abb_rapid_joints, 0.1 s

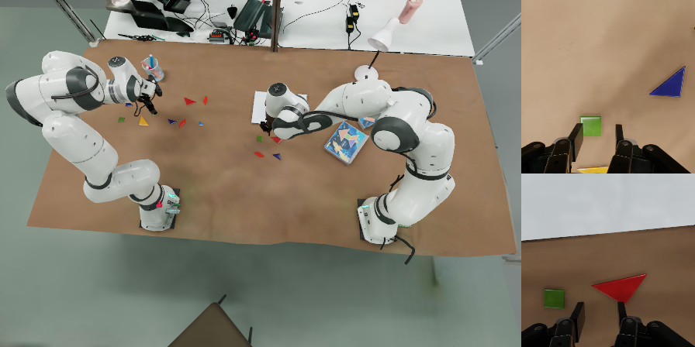R joints 39 33 16 -107 -12 137 68, 364 -12 63, -1 0 -100, -10 -100 0, 38. L joints 22 16 -9 -138 9 154 61, 485 647 48, 0 0 -100, -80 -59 0, 39. Camera -209 18 1172, 31 2 -95, 6 -100 0
T_ROB_R: MoveAbsJ [39.2,32.7,16.5,-107.0,-11.9,137.1,68.2], vmax, fine, tool0;
T_ROB_R: g_MoveTo 37.9;
T_ROB_L: MoveAbsJ [22.0,15.7,-9.0,-138.2,8.5,154.0,60.6], vmax, fine, tool0;
T_ROB_L: g_MoveTo 38.7;

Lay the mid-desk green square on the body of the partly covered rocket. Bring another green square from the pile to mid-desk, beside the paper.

T_ROB_R: MoveAbsJ [44.7,40.6,14.6,-95.4,-12.7,133.7,75.5], vmax, fine, tool0;
T_ROB_R: g_MoveTo 38.5;
T_ROB_L: MoveAbsJ [23.1,17.7,-8.4,-136.1,8.3,153.5,61.8], vmax, fine, tool0;
T_ROB_L: g_MoveTo 38.9;
